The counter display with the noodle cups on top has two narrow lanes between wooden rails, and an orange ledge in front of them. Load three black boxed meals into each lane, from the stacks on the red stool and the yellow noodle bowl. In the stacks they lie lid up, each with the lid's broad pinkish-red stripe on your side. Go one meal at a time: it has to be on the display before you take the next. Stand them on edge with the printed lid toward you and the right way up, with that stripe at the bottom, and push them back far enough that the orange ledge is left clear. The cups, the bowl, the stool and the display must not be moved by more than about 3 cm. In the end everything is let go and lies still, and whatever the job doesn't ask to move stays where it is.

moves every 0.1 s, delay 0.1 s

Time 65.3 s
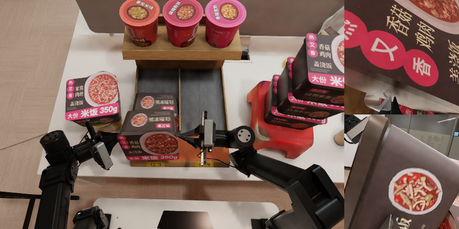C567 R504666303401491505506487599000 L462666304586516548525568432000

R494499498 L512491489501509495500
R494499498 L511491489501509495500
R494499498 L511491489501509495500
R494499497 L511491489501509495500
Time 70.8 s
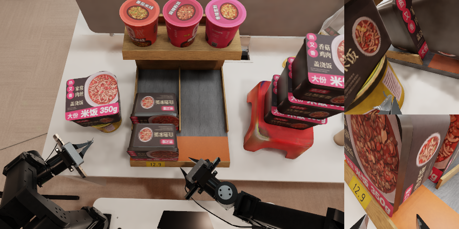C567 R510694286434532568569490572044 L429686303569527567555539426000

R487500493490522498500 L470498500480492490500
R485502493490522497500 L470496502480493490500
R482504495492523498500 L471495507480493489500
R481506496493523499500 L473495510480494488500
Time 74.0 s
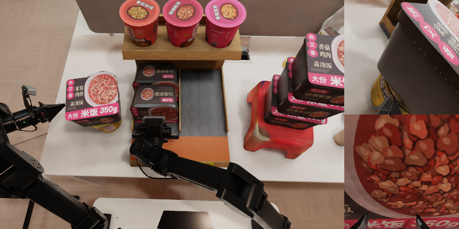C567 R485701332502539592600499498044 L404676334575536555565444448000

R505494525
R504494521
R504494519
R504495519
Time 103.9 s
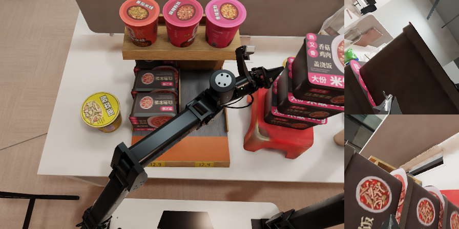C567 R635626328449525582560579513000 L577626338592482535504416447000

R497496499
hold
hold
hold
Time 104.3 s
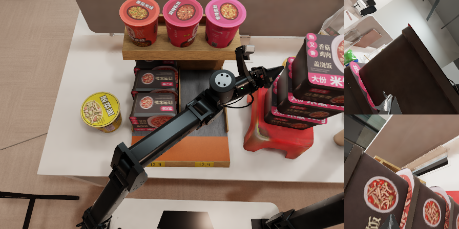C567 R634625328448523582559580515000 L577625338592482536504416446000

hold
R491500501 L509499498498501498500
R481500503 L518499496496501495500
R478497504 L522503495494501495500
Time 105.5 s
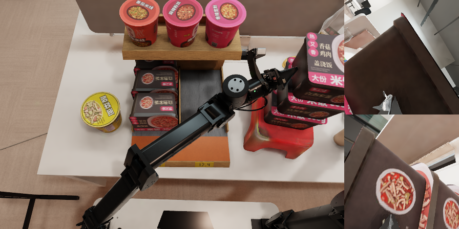C567 R625625329448523582558580514000 L585624336590477537498413450000

R467468493508490503500 L507483469504511499500
R456464488511487501500 L497478466507512500500
R447462484513485498500 L488475463511513501500
R442466480515484495500 L481480462514514502500
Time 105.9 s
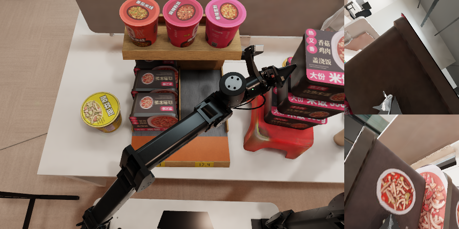C567 R621620328449523583562577517000 L581619336590476537499415448000

R440472478516483494500 L479487461517514503500
R450477482515484495500 L487493463514514503500
R451481481516484494500 L487498463515514503500
R448484478517483492500 L483502462516514504500
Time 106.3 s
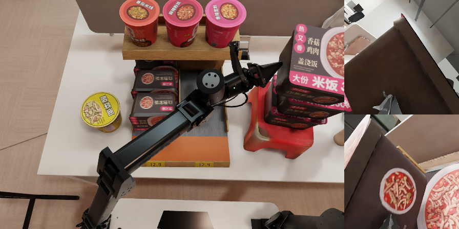C567 R608616324445520581568567530000 L568614332591473531499423436000

R453483480515483494500 L488501465514513503500
R453485479516483493500 L486501465516513503500
R451491477517482492500 L482505463517513504500
R457489479514484493500 L488504466514513503500
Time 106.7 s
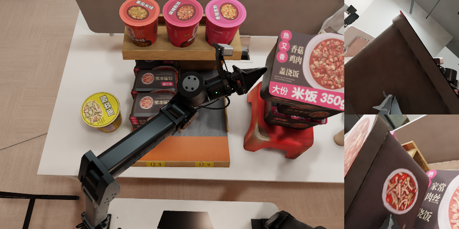C567 R597616320441517579572554543000 L557614328593473523499434425000

R458490478516483492500 L487504466515512502500
R456496477517483491500 L483510466517512503500
R463494480514484493500 L489508469514511503500
R464494479516484492500 L488508469516510502500
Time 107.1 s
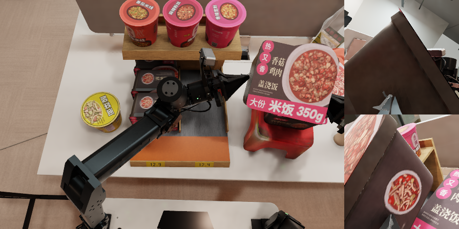C567 R587617315435514575573539556000 L547616324595471516498447415000

R461502476517483491500 L483513467518510503500
R467498479514485493500 L489509472514510502500
R469498479516484493500 L489510472514509502500
R466505478518483491500 L484516471517508502500
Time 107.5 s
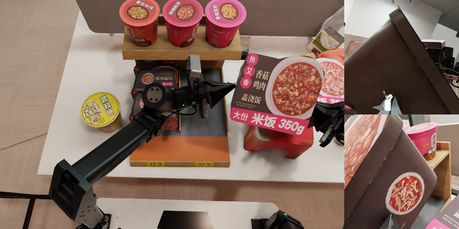C567 R579620311430511571571523566000 L539619319595471508496462408000

R463510475520481490500 L480521470520507503500
R465512474521481489500 L481521471521505502500
R467516476522481489500 L482523472521504502500
R469519477522482489500 L483525474521502502500
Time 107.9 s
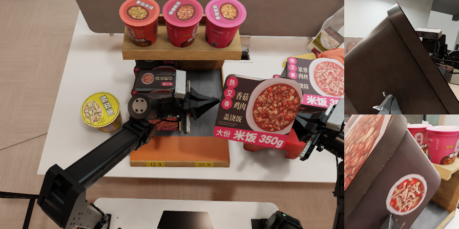C567 R570628306423507563563501578000 L530627312596474500495482402000

R477508482516486493500 L492515480514503501500
R480510483515488493500 L494516483514501501500
R477519482518487491500 L491524482517499502500
R480516485514488493500 L494520485513499502500
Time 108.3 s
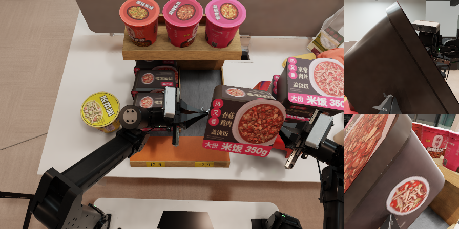C567 R565634303418505557556484581000 L524634308597475497496499400000

R482516487515491492500 L496521487514497503500
R481520488517492491500 L495525486516496503500
R484517490514493493500 L497522489512497503500
R486514492513494494500 L499518491511497503500
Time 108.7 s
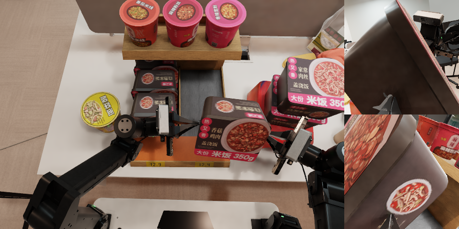C567 R560645300415505553548465580000 L519645304598481500504518402000

R486512493513495493500 L499516492510496503500
R487512493511496494500 L500517493509496503500
R488509493509496495500 L502514494507498503500
R489506494508496496500 L503511493506499502500
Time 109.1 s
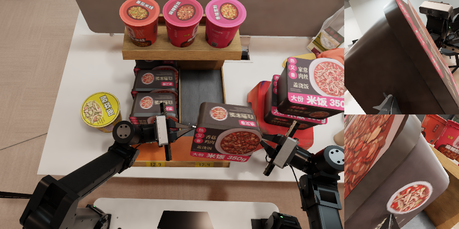C567 R558652300416506555546453575000 L517651304598484507512529405000

R490504494507495497500 L503509493505500502500
R490503494507495497500 L503507492504501502500
R490502494507496497500 L504506492504501502500
R491502495506496497500 L504507492504501502500
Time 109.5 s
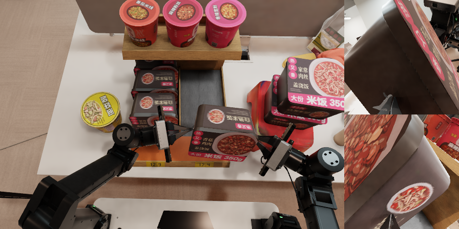C567 R557656301417507556544447572000 L516655304598487512516535408000

R491501495506496498500 L504507491504501501500
R492500495505496498500 L505505491503502501500
R492496494505495499500 L506500491502504500500
R493494494504495500500 L506498490501505500500
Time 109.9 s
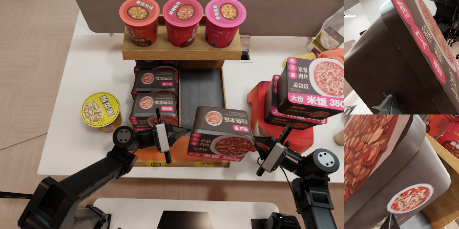C567 R556658301418508557543444570000 L515658305598488516520538409000

R493494494503495500500 L506498490501506500500
R493494494503495500500 L506498490501506500500
R493495494503495500500 L506498490501506500500
R493494494503495500500 L506498490501506500500
R493494494503495500500 L506498490501506500500
R493494494502495500500 L506499490501506500500
R493495494502495500500 L506499490500506500500
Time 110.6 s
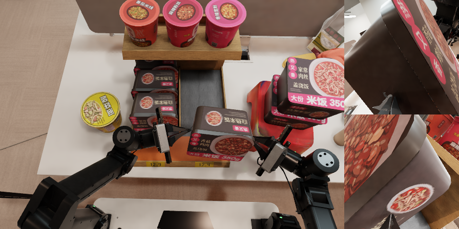C567 R556658301418508557543443570000 L515658305598488516520538410000

R493494494502495501500 L506498490500506500500
R493494494503495501500 L506498490501506500500
R493494494503495501500 L506498490501506500500
R493493494503495500500 L506498490501506500500
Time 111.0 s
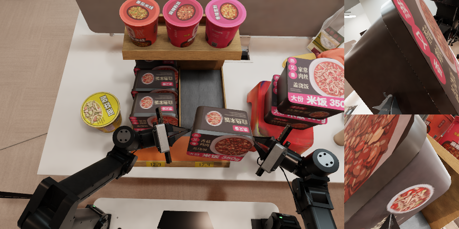C567 R556658301418508557543443570000 L515658305598488516520538410000

R493493494502495500500 L506499490500506500500
R493494494502495500500 L506499490500506500500
R493494494503495501500 L506498490501506500500
R493493494503495501500 L506498490501506500500
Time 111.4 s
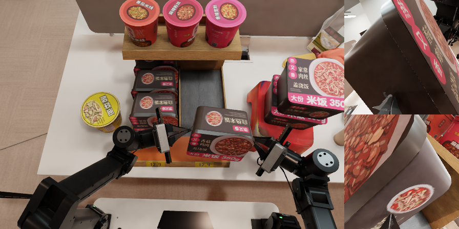C567 R556658301418508557543443570000 L515658305598488516520538410000

R493493494503495500500 L506498490501506500500
R493493494502495500500 L506498490500506500500
R493493494502495500500 L506498490500506500500
R493493494503495501500 L506498490501506500500
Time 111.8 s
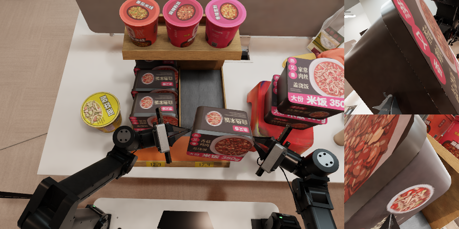C567 R556658301418508557543443570000 L515658305598488516520538410000

R493493494503495501500 L506498490501506499500
R491501495506496498500 L505506490503502501500
R488510496508498496500 L503514490506499503500
R486521498510500493500 L503525489508495505500
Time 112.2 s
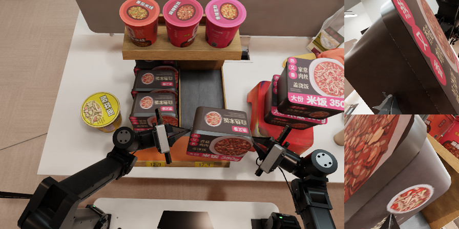C567 R556660301419509558543442569000 L514660305598489519522539411000

R484525498512500491500 L503530488510493507500
R483526499513500491500 L504533488509492507500
R483525499513500491500 L505533488508493507500
R484508496512497495500 L507520488506499504500
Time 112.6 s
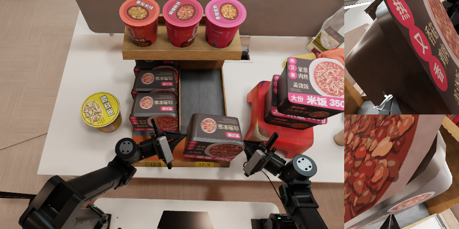C567 R554676303427516567541433561000 L512672305593496536533550420000

R484502495512495497500 L509516488505501503500
R484505496512494497500 L509519489506501502500
R484509495510493497500 L510524488504503503500
R484504495510492498500 L510521488503505502500
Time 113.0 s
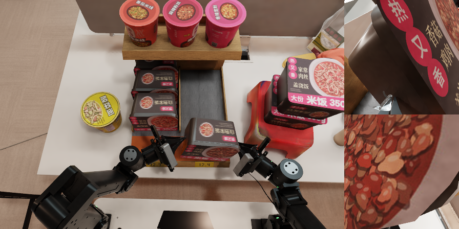C567 R553686304433520572538427556000 L511682305589500546538556426000

R484499494510492500500 L510516487502506501500
R485497493509491501500 L510515486501507501500
R490497494505494501500 L509514487499507502500
R494500495501496501500 L507517487496506503500
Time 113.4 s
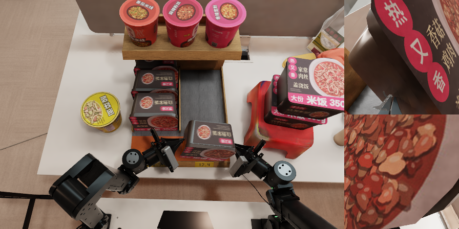C567 R553692305434519573536423553000 L511688306587502550539558429000

R500500498500498501500 L503513489496506502500
R504500500500500501500 L499509491497505501500
R505499500 L499504494498504500500
R508498501 L496504496498502501500
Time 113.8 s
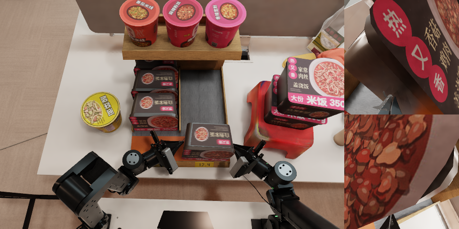C567 R553692304433519572536423554000 L510691305588505548537557427000

R510498502 L494504497
R510499502501502499500 L492505498
R510500502 L492507499
R510500502 L492506499
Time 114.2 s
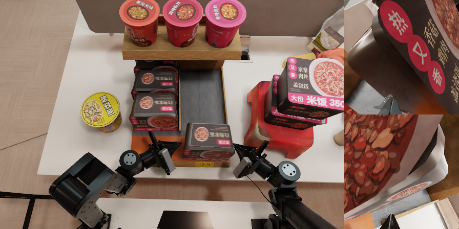C567 R556692304433519572535423553000 L508691304588505547536557426000

R510499502 L492505498
R507499502 L496504498
R504499502 L499503498
R503498502 L500503499
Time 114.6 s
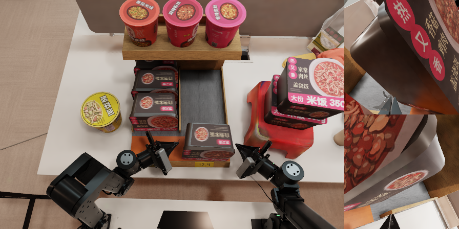C567 R558692304433519572535423553000 L506692304588506547536557426000

R503498503 L500503499
R502499503 L500504499
R503499503 L500504499
R503498503 L499504499
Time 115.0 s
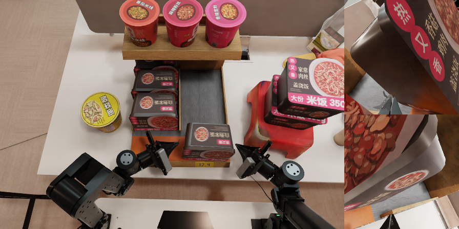C567 R558692304433519572535423553000 L506692304588505546535557426000

R502499502 L499502499
R501499501
hold
hold
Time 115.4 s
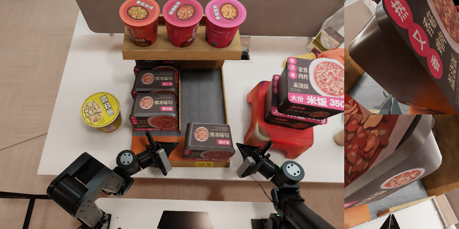C567 R559692304434518573536422552000 L506692304589506546535557425000

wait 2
R506496495496502504500 L496501496496496500540
R512491489492503508500 L491502492493492500540
R518488485487504512500 L489503490489488500533
R522486484484505515500 L489504489487485500514
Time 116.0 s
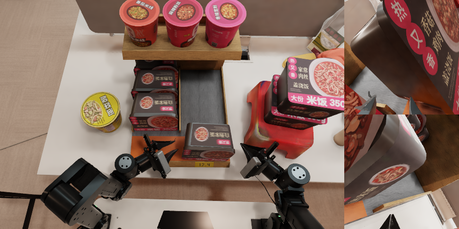C567 R562688303437517575543426553000 L503692301586509551539553425034

R514492489488503511500 L492505495490489501500
R515492491489504510500 L493507496490489501500
R522485493490507511500 L495507493489487500500
R519485494492505510500 L496506493490488499500
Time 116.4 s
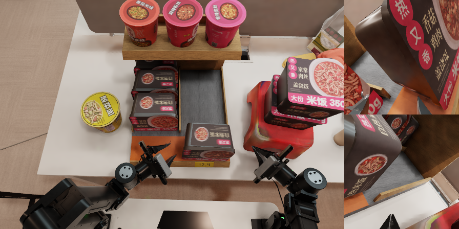C567 R571682299441518579557440556000 L501693297578516561549545425043

R520488493491505511500 L496507495490487500500
R525484494491507512500 L498507493489486499500
R522485495493506511500 L498507494490487499500
R523487495493506511500 L500505495490486499500
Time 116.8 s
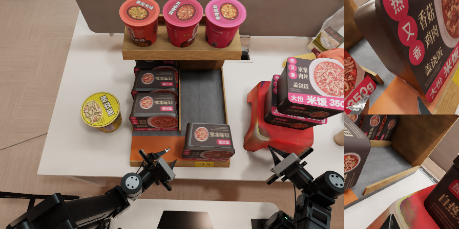C567 R581676298448518584570453554000 L501695293569523569560536428043

R528486496493507512500 L504503493490485499500
R525487496494506511500 L503504493491486499500
R526489496494505511500 L504504494491486499500
R529488497494506512500 L508503493490485498500
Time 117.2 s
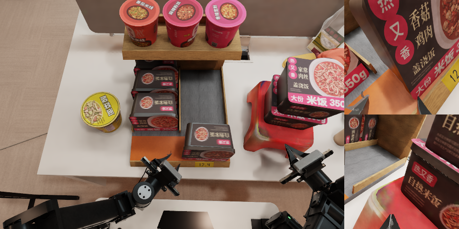C567 R593671297456518588582468548000 L503696290558531575570528434043

R527489497495506511500 L508502493491486498500
R527489499496505511500 L509504493491485499500
R530489500496505512500 L512503493492485499500
R528490500496504512500 L512503493493485499500
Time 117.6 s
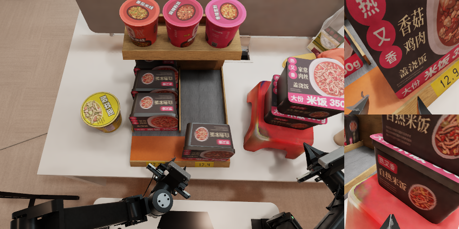C567 R606667297463520591590484540000 L508696287547538580580520443043

R528489503496504513500 L512503495493485499500
R529488505496504514500 L515503496493484500500
R527487506496503512500 L514503497493485500500
R525487509495502514500 L514505498494484500500
